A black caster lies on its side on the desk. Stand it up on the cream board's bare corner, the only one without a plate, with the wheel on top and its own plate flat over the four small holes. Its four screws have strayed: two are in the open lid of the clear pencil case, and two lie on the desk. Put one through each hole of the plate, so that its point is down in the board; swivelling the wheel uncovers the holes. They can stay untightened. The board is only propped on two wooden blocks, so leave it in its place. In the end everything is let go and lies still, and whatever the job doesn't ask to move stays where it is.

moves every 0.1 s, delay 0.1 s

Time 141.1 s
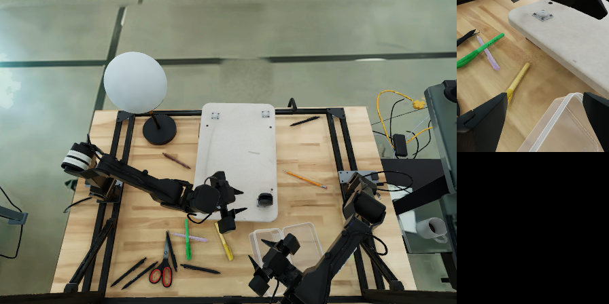C564 R519720278438551559567495574057 L510716314585550517480499598049

hold
hold
hold
hold
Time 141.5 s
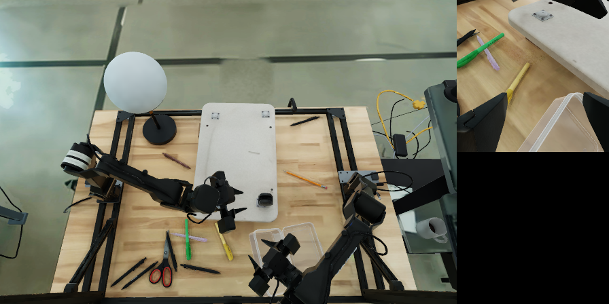C564 R519720278438551559567495574057 L510716314585550518480499598049

hold
hold
hold
hold
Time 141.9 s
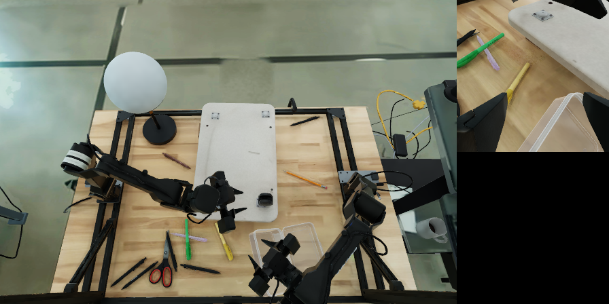C564 R519720278438551559567495574057 L510716314585550518480499598049

hold
hold
hold
hold
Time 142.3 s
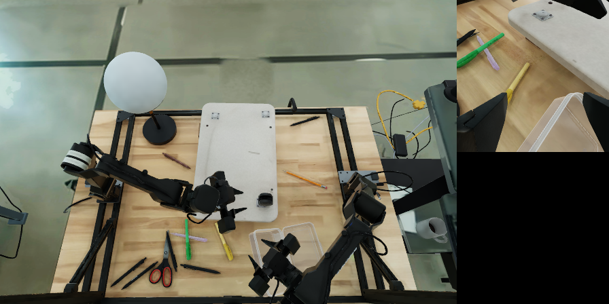C564 R519720278438551559567495574057 L510716314585550518480499598049

done
